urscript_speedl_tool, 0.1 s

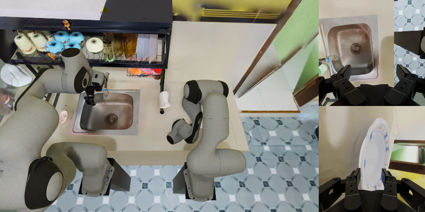R 330 1259 553, 71 42 56, 33 -91 27, 40. L -335 818 513, 0 100 0, -5 0 -100, 85. Camera 1312, 2 87 49, 100 -2 0

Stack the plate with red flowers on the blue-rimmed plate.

speedl(in_tool([0.000, 0.000, 0.000, 0.00, 0.00, 0.00]), a=5) # right
rq_move(134) # right
speedl(in_tool([0.000, 0.000, 0.000, 0.00, 0.00, 0.00]), a=5) # left
rq_move(0) # left
